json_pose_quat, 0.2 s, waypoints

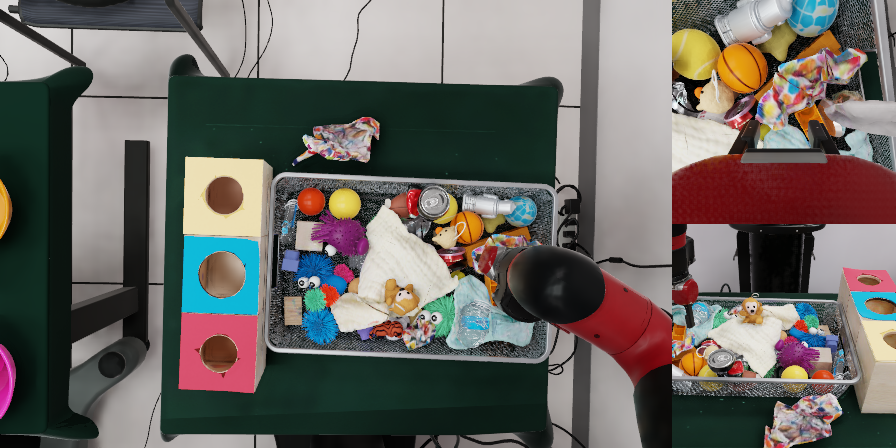R 582 -254 118, 0 1 -100, -40 -91 -1, 45. Camera 675 33 1031, -1 -1 -100, -3 -100 1
{"arm": {"position": [0.582, -0.254, 0.118], "rotation": [0.006, -0.978, 0.207, -0.001], "gripper": 0.045}}

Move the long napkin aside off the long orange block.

{"arm": {"position": [0.576, -0.247, 0.114], "rotation": [0.003, -0.993, 0.118, 0.002], "gripper": 0.046}}
